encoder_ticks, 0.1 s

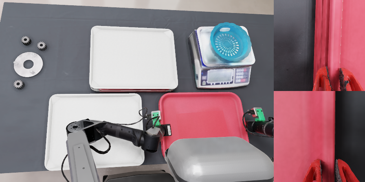R joints 2 85 -48 -43 -48 57, 253 -481 63, 28 0 -96, -3 -100 0, 10. L joints 1 163 -46 67 88 -110, 265 -43 58, 30 -44 -84, -2 -89 46, 9. Camera 183 206 1010, 27 -14 -95, -7 -99 13
2070,3019,1499,1559,1496,2698,10,2064,3898,1522,2810,3046,799,9

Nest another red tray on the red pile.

2058,3022,1490,1552,1505,2699,0,2075,3897,1518,2820,3037,804,0
